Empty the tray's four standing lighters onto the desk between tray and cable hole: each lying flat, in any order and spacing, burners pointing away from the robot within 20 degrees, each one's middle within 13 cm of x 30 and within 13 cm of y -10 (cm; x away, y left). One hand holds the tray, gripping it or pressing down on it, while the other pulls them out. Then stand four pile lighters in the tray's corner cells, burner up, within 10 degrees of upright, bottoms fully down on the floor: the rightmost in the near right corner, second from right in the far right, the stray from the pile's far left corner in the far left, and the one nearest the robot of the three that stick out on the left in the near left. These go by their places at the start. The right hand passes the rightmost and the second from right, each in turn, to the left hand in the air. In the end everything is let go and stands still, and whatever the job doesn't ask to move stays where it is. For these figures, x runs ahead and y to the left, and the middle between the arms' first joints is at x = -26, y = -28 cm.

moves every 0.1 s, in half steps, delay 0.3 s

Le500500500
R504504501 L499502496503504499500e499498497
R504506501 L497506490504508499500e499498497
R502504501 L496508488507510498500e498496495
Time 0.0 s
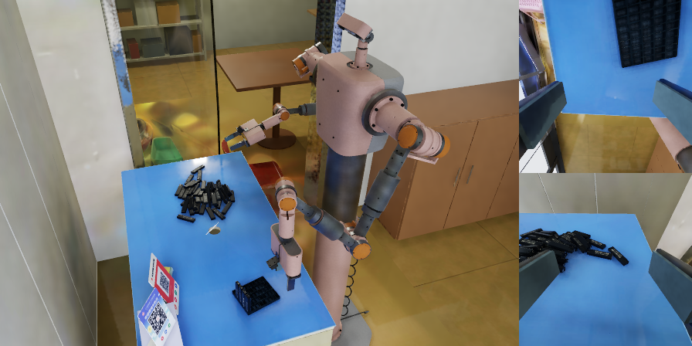C534 R466752675412534468465498594078e605730739 L522754473501600499464502593078e580734488

R502504501 L497512486509514499500e496496494
R504502501 L495514483511518500500e496494492
L494516481513518498500e494492492
L492518480515520499500e493490491
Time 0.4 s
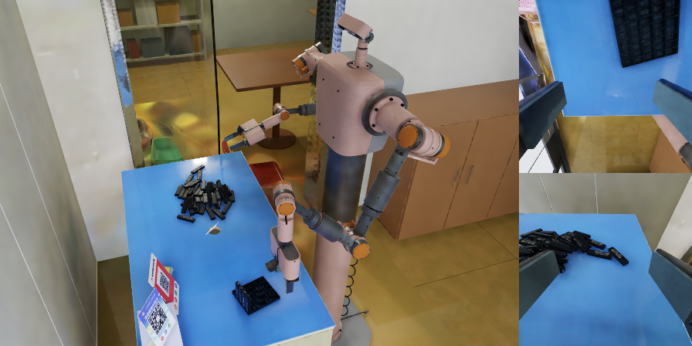C534 R466752675412534468465498594078e605730739 L522755471502600503472497596078e579733487

L490520480518524502500e493490491
L490520480521526506500e493490489
L490520480523526508500e493490489
L490520481524526511500e491488488
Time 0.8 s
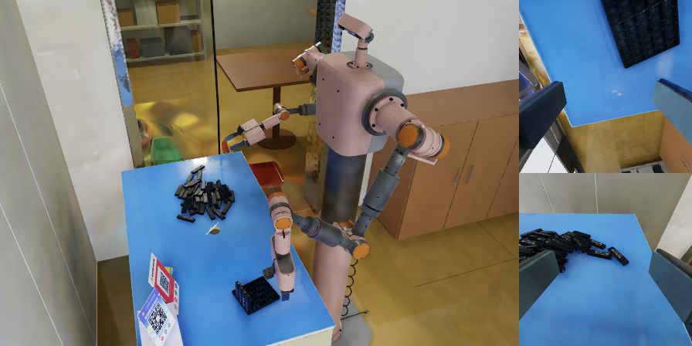C534 R466752675412534468465498594078e605730739 L520759467504599514489486598078e578731486

L489522483527526514500e491488488
L488520487527526518500e491488488
L485518488528526523500e491486488
L484516492527526525500e491486488
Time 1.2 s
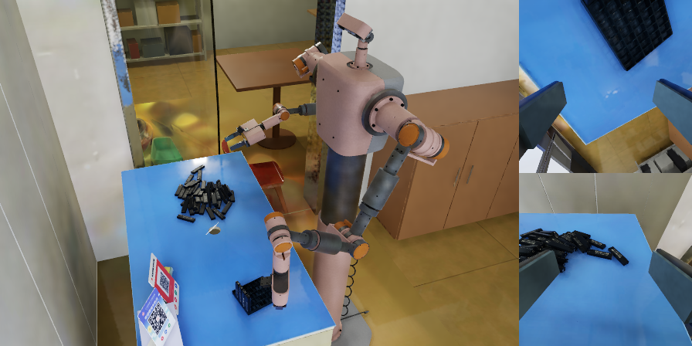C534 R466752675412534468465498594078e605730739 L518764464501595531512469594078e577729484

L481512495528524529500e490486488
L477510498526524533500e491486488
L475506499525522537500e491486488
L474502501524518539500e491486490
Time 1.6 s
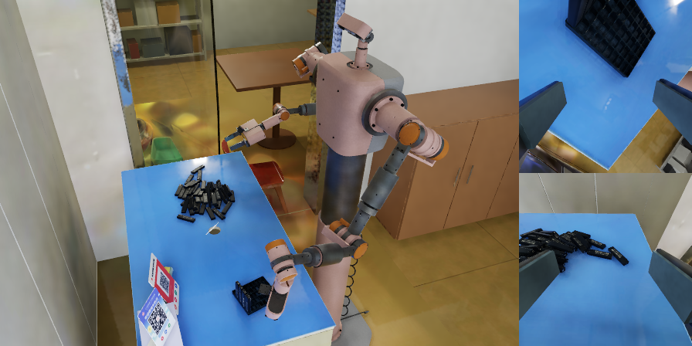C534 R466752675412534468465498594078e605730739 L514767463492586550538456582078e575726481

L471500503524516540500e491486490
L471496504521514543500e491486490
L471492504519510543500e493488491
L468488506517508542500e493486491
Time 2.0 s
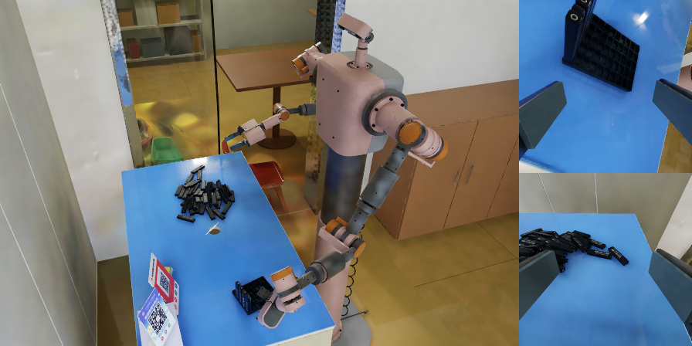C534 R466752676412534468465498594078e605730739 L509768463478572566563458566078e573724479

L468486506515506541500e493486491
L469484504513504541500e493488491
L471484504510502538500e493488491
L473482503509502533500e494488494
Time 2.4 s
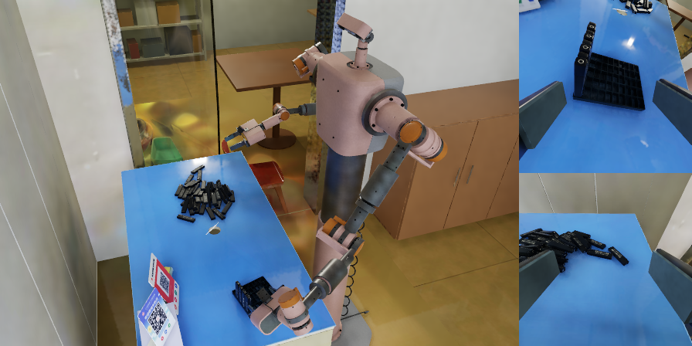C534 R466752676412534468465498594078e605730739 L502766465463554576579474556078e571721478

L476484502509500529500e494490492
L480486501506498525500e496492494
L485488501503498520500e496496499
L489490500503500514500e497496497
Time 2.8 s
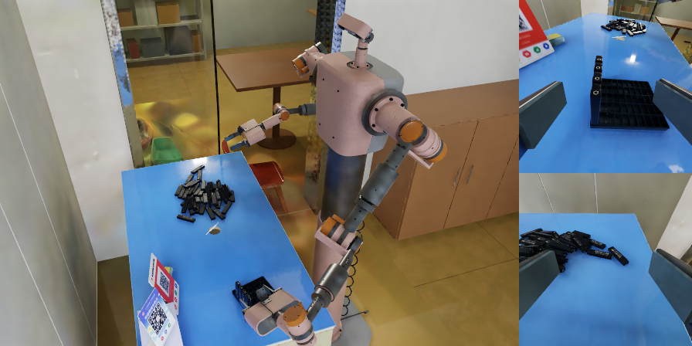C534 R466752676412534468465498594078e605730739 L496763466453538580584491553078e570719477

L494494500502500507500e499496496
L496498499e500500500
hold
hold
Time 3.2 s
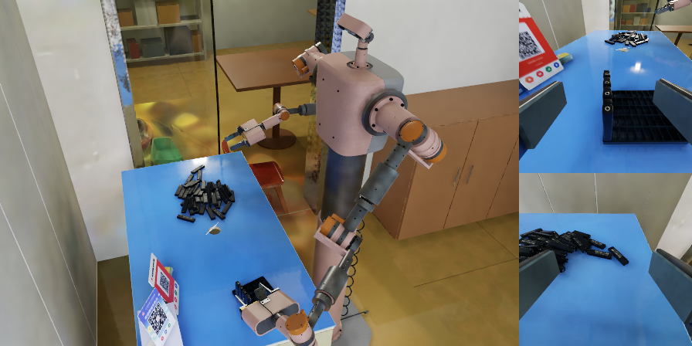C534 R466752676412534468465498594078e605730739 L494761467449531581584499554078e569718476

hold
hold
R500502500500500500460 L503510499500500500460
R500502500500500500460 L502518501500500500460
R500500500500500500460 L502516501500500500470
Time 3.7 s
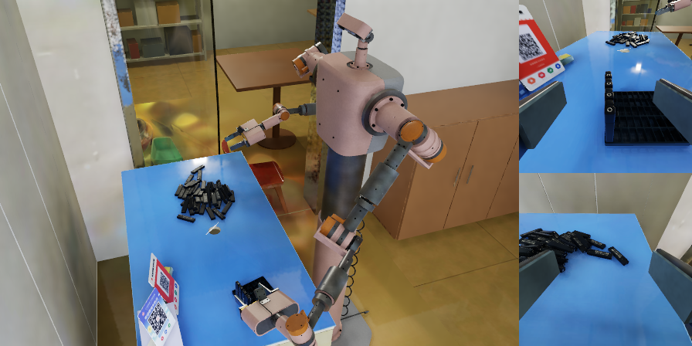C534 R466752676412534468465498594078e605730739 L494761466449530580584500554078e570718476

R500500500500500500460 L500514500500500500486
R500500500500500500471 L500516500500500500494
R500500500500500500493 L500516500
L500514500
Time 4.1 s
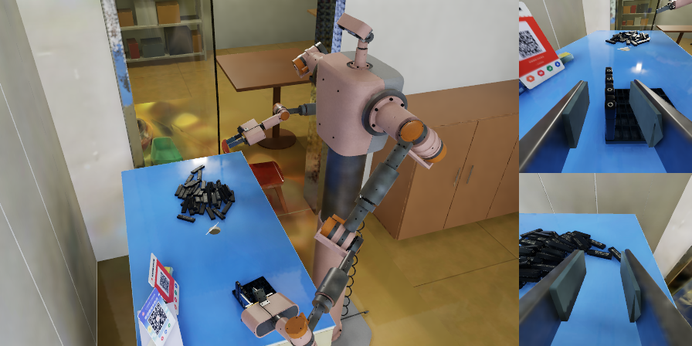C534 R466752675412534468465498594007e605730739 L494763466448530580584500554032e570718475

L501512498
L501510498
Re506502489 L501510498
Re507502487 L500510500
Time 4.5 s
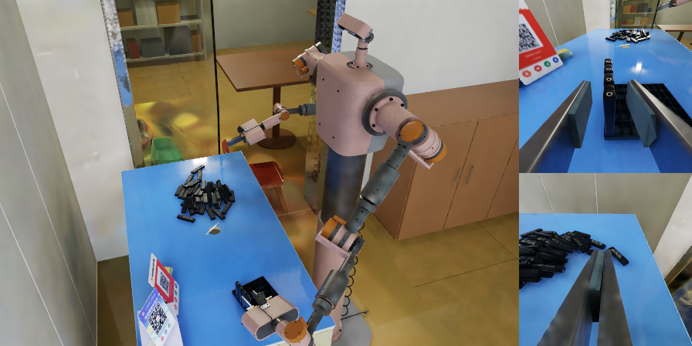C534 R466752675412534468465498594000e605730739 L494767466449530580584500554031e571717473

L502508501
L502508501
L500506500
L500506500
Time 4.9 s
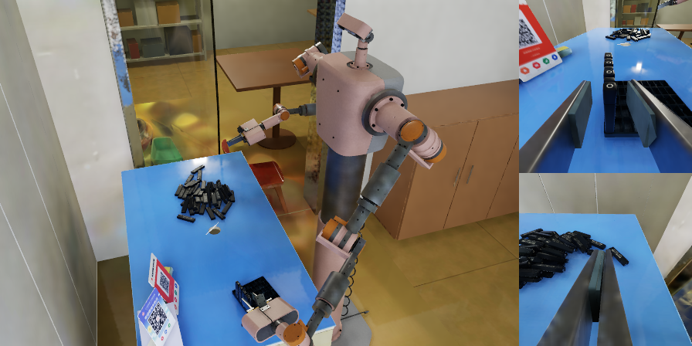C534 R466752675412534468465498594000e605730738 L494768466449530580584500554031e571716472

L501504498
L501504498
L501506498
L500506500
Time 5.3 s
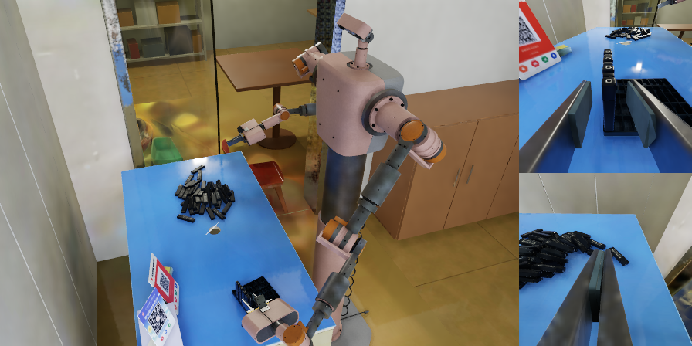C534 R466752675412534468465498594000e605730738 L494770466449530580584500554031e571716471

L500504500
L500504500
Re507502487 L500506500
Re507502487 L500506500
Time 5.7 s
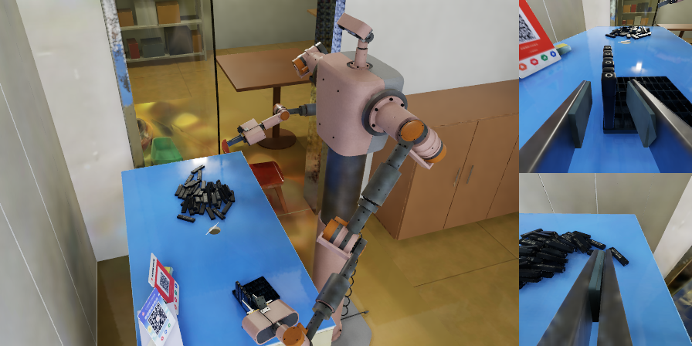C534 R466752675412534468465498594000e606730737 L494771466449530580584500554031e571715470

L501504498
L501504498
L500504500
L500502500498500499469
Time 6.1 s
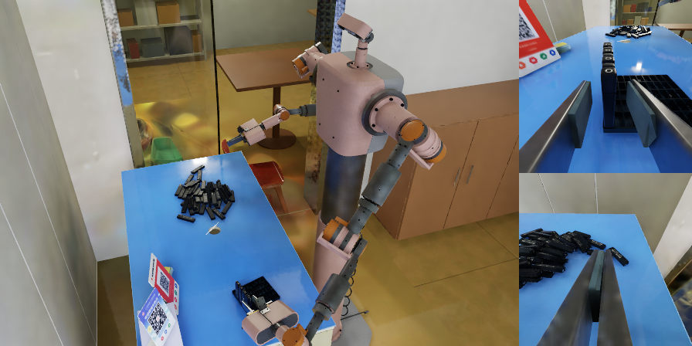C534 R466752675412534468465499594000e606730736 L494772466449530580584500554031e571715470

L500502500498500499469
L501500498500500500488
L500500500500500500491
L500500500500500500491
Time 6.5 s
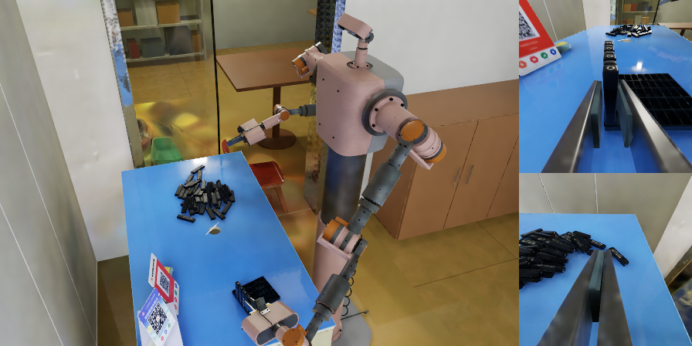C534 R466752675412534468465498594000e606730736 L494771466448531580584501554009e571715469

L500502500500500500491
hold
hold
hold
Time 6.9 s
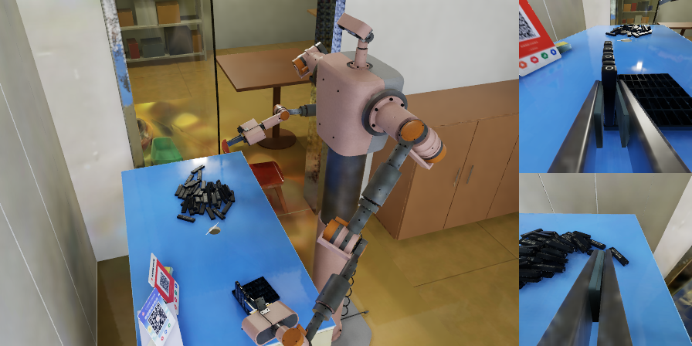C534 R466752675412534468465498594000e606730736 L494772466448530580584500554009e571715469

hold
L508502507
L515504518501498498491
L514504515
L513504517
L515502516500496500491
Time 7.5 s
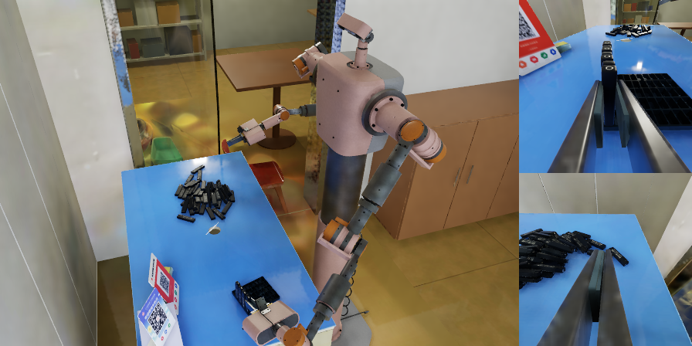C534 R466752675412534468465498594000e606730736 L495772467448531580584500555009e572717472

L514504515
L512504515
L512502513500498500491
L512502513
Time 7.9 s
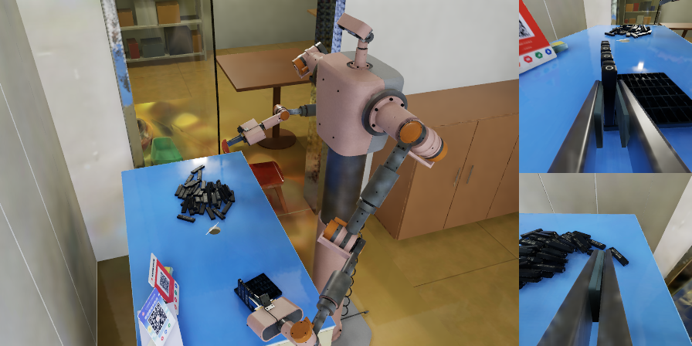C534 R466752675412534468465498594000e606730736 L497772470446531578583500556009e573724480

L509504510501498498491
L507504509
L509502510500498500491
L509502510
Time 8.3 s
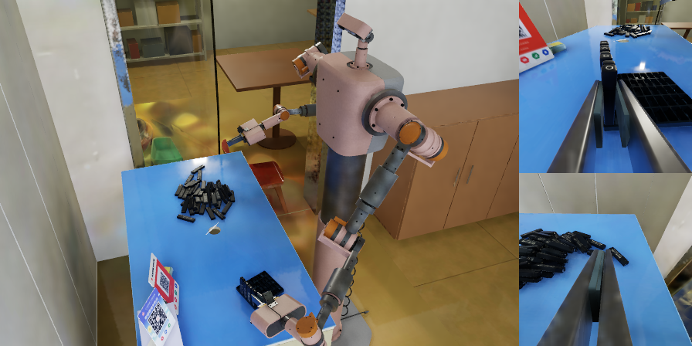C534 R466752675412534468465498594000e606730736 L499772472445531578582500557009e574727485

L508502507
L508504507501498498491
L506504506
L506502506
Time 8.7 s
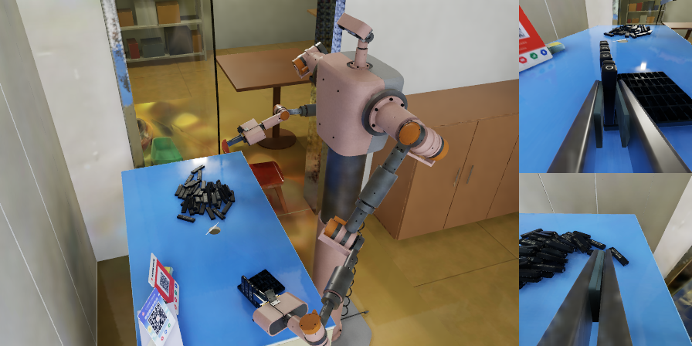C534 R466752675412534468465498594000e606730736 L501772473444531577581501558009e575729488

L506502506
L506502506500498500491
L507504505
L505504504
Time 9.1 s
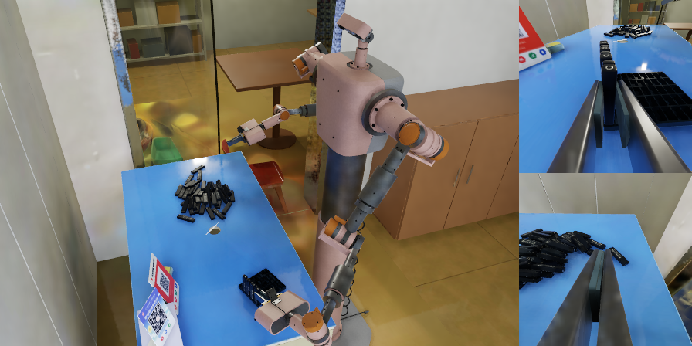C534 R466752675412534468465498594000e606730736 L502772475444531577581500559009e575730490

L505502504
L504502506
L506504506
L505502504
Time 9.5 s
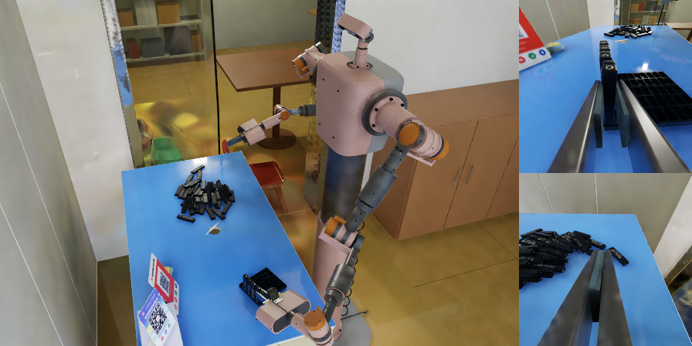C534 R466752675412534468465498594000e606730736 L502772475443531576580501560009e576731492

L505502504501498498491
L503504503
L501500503
L500498500
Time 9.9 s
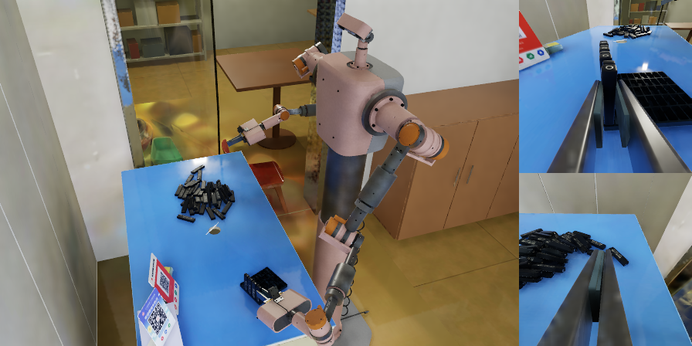C534 R466752675412534468465498594000e606730736 L503772476443531576580501560009e576732493

hold
hold
hold
hold
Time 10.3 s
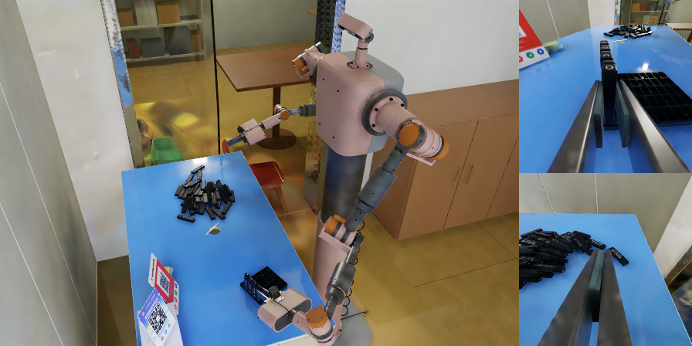C534 R466752675412534468465498594000e606731736 L503772476443531576580500560009e576732494

R499506491498500499500e497504497
R496518463493498495500e488516485
R495536424486494493500e475530468
R495548379478488490500e462542452
R497554335473482486500e446552436
R505548291469478485500e432558423
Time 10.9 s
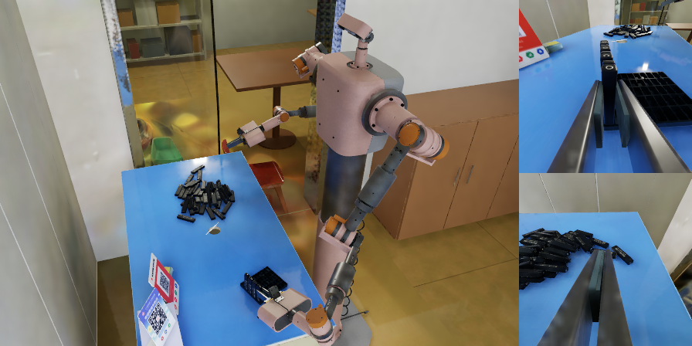C534 R465756669413535465464503593000e603734732 L503772476443531576580500560009e576732494

R516540253469472487500e417556411
R535524219472462488500e404552402
R554508201476456489500e392544393
R576490194481452493500e381534387
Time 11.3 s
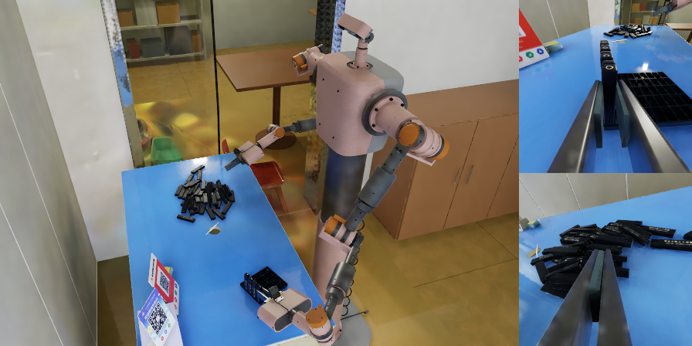C534 R466767629423534446452526584000e590743718 L503772476443531576580500560009e576732494

R598482204489448500500e377520386
R613480226497448508500e375504385
R618488260504450512500e377490388
R613498296510452519500e383476394
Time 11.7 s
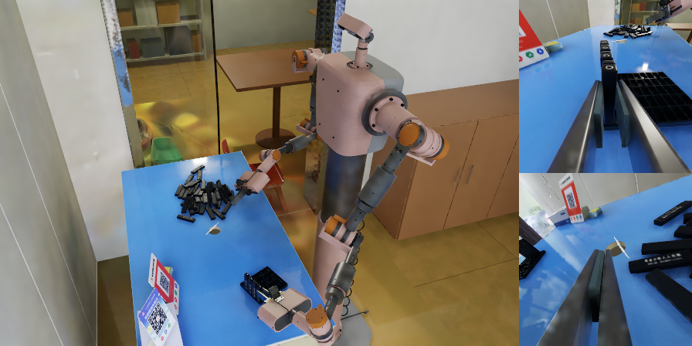C534 R480767569448529420430539560000e568750696 L503772476443531576580500560009e576732494

R597510335515456522500e391464401
R576522372518462526500e400458411
R549530405520470528500e413454422
R525530430518476528500e428454434
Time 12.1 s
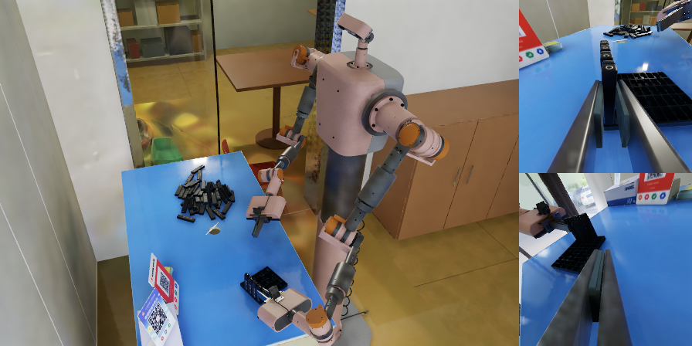C534 R503767527474531409410527535000e545747676 L503772476443531576580500560009e576732494

R507526451515482524500e444458448
R496520469512490519500e460468462
R495512483508494513500e476480479
R498504493504496508500e490492492
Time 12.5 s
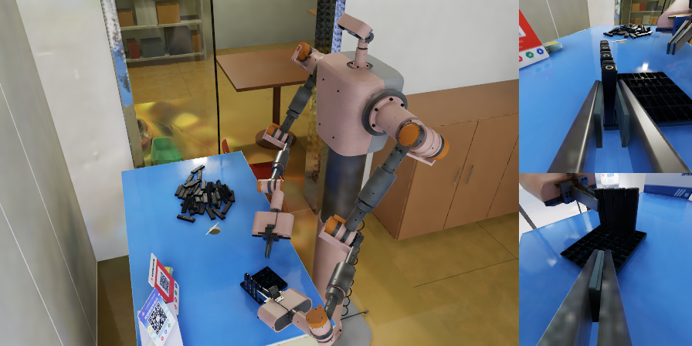C534 R510773511484538409402507520000e531739662 L503772476443531576580500560009e576732494

hold
hold
hold
hold
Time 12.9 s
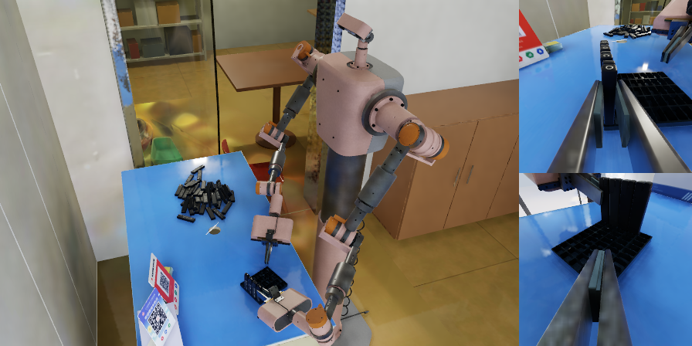C534 R509774509484540410402500518000e527736658 L503772476443531576580500560009e576732494

R500512500
R503520499
R503522499
R503516499e518504496
R501512498e520506497
R500512500
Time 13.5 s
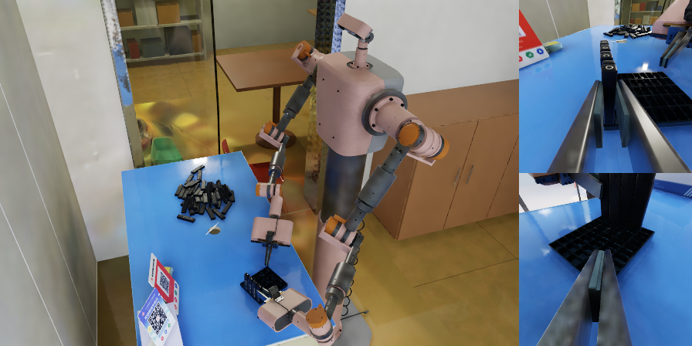C534 R509778509484540410402500518000e527735658 L503772476443531576580500560009e576732494

R500512500
R500510500
R502510501
R500510500e513504498
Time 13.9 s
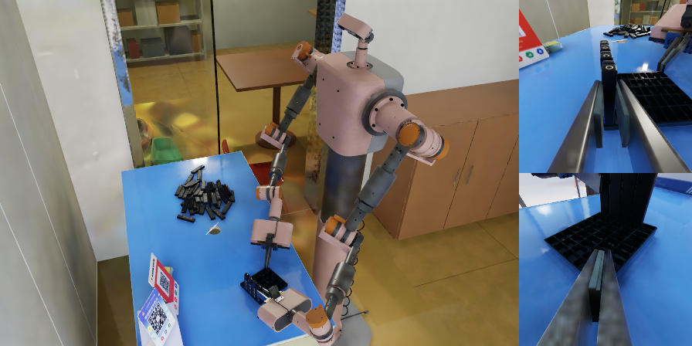C534 R509780509484540410402500518000e529736657 L503772476443531576580500560009e576732494

R500508500e513504498
R499506502
hold
hold
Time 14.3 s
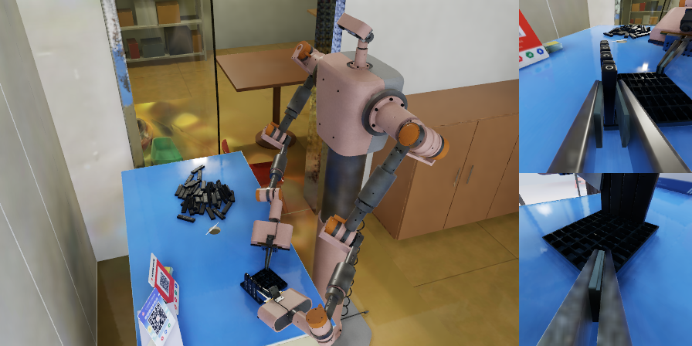C534 R509780508484540410402500518000e529736657 L503772476443531576580500560009e576732494

hold
L500488500
L498476499
L497474501
L499474502501498490491
L499472502502494477491
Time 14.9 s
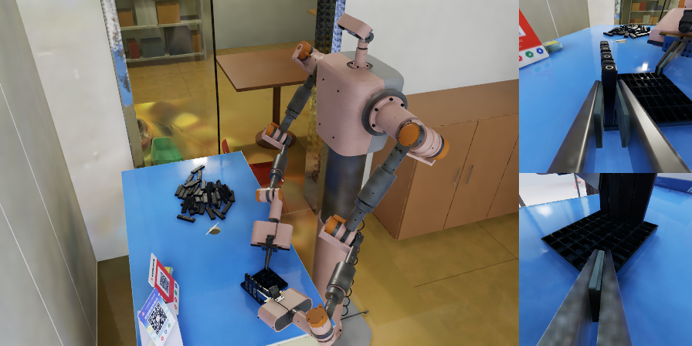C534 R509780508484539410402500518000e530736656 L504771476443532576580499560009e575732494

L497476501500496481491
L497476501500496481491
L498474499503492474491
L498478499500494481491
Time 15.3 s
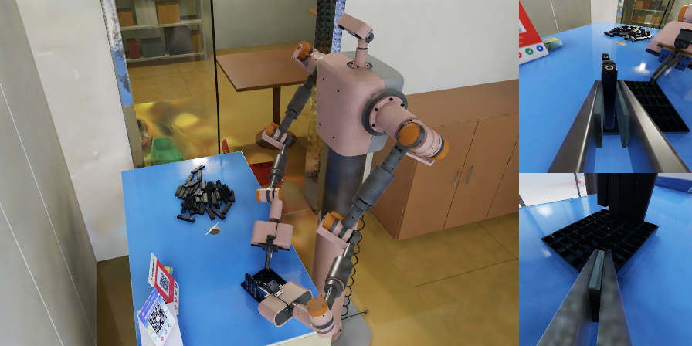C534 R509780508484540410402500518000e530736656 L504766476445537575577489562009e573731497

L498478499501494479491
L500474500503492474491e489492500
L498476499502496482491e494496498
L498476499501496479491
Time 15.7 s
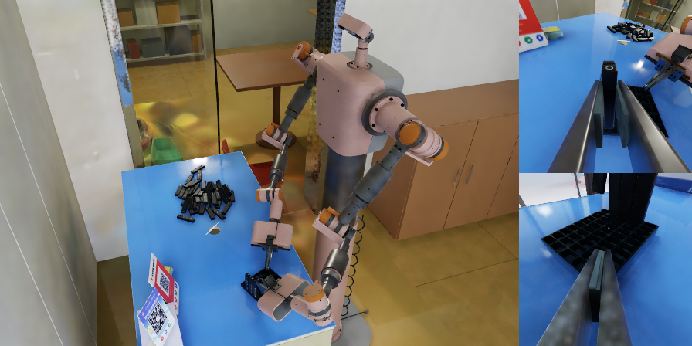C534 R509780508484540410402500518000e530736656 L504762476448545573570474566009e569729499

L500472500504492472491
L498476499501494479491
L498478499500496481491
L500474500503494474491e486486491
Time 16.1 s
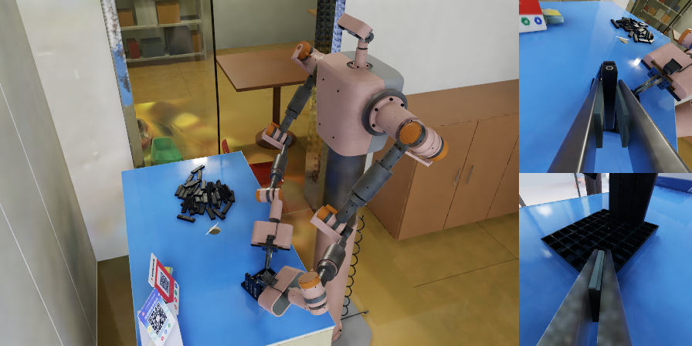C534 R509780508484540410402500518000e530736656 L504757476454552572561459568009e567727499

L498476499501496479491e493490491
L498488499498500493491
hold
hold
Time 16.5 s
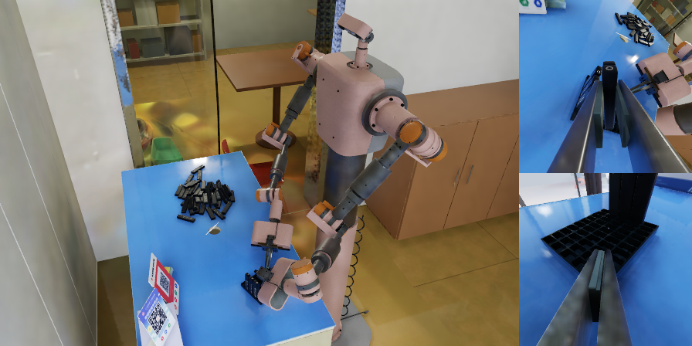C534 R509780508484540410402500518000e530736656 L504752477460557572551449569009e564724498

hold
L494500504e500500500
L477498517503500497491e496498499
L454498534507502492491e492492499
L434498555509504486491e489488496
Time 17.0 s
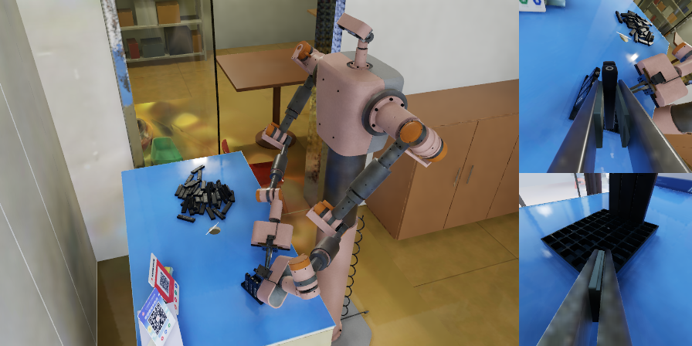C534 R509780508484540410402500518000e530736656 L503752477461558571551449570009e563724498

L419500577509506482491e484486498
L414504597510506478491e481484500
L417510613511504470491e479480499
L425520626510504465491e477478500
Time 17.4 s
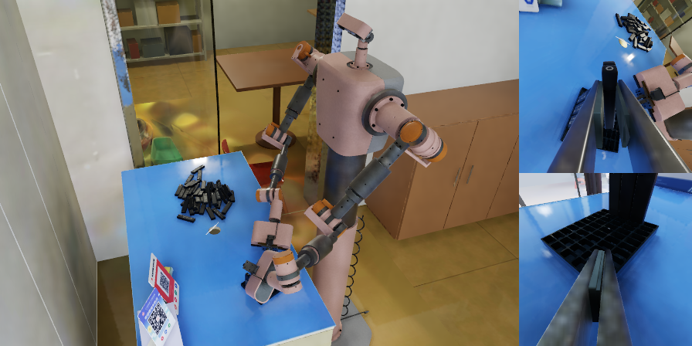C534 R509780508484540410402500518000e530736656 L491752487467558575545440566009e561722497

L437530633507502462491e476478502
L452540634505498457491e476478502
L467550628502494454491e475476504
L482558617500490453491e477476505
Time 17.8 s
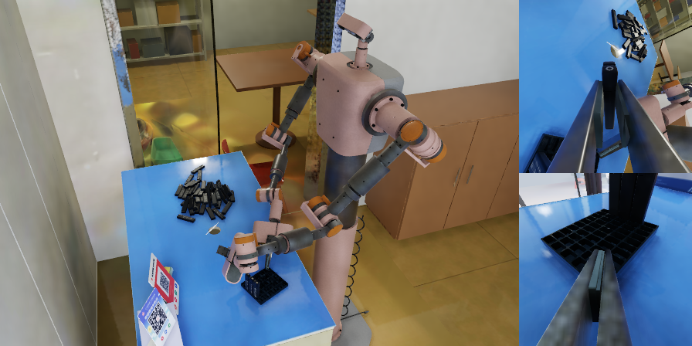C534 R509780508484540410402500518000e530736656 L475755511481558579528426561009e557718497

L494564600495488456491e479478505
L503564580493488459491e479478505
L506560561491488465491e481478506
L508554543491488471491e485482505
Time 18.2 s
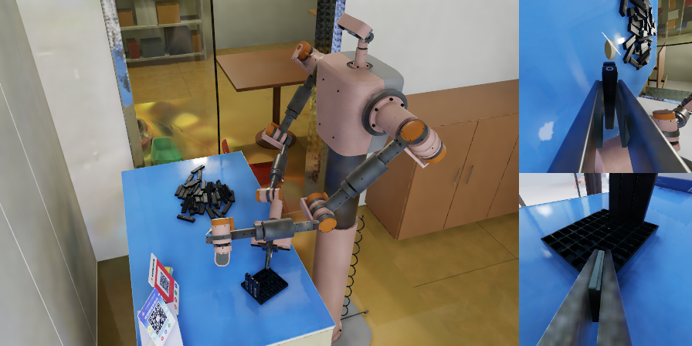C534 R509780508484540410402500518000e530736656 L470767535495562578496421562009e552714498

L509542529493490478491e490490505
L507526515494494487491e494494504
L502510505e497498501
hold
